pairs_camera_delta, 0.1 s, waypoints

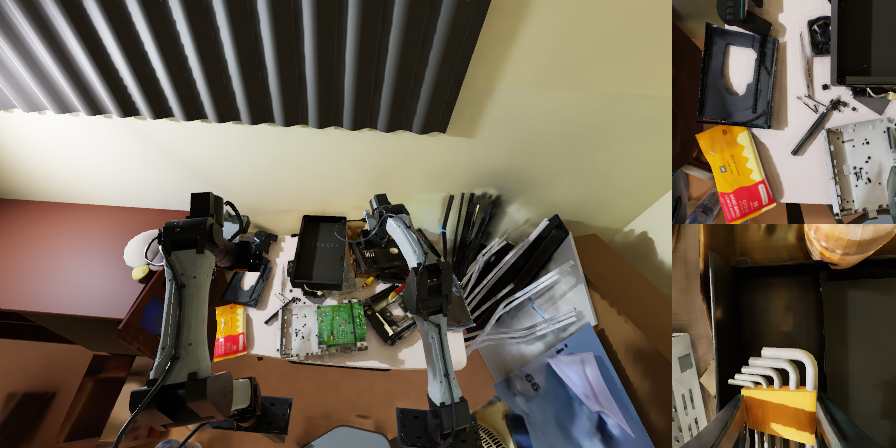R 119 88 982, -23 48 84, 96 -2 28, 34. L -243 94 676, 3 30 95, 100 4 -5, 98. Camera 853, 2 -69 -73

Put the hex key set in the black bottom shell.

R: position x=-1 y=+15 z=+14 rotation rx=+2.2 ry=+0.5 rz=+0.1 grip=-14 | L: position x=+0 y=+0 z=+0
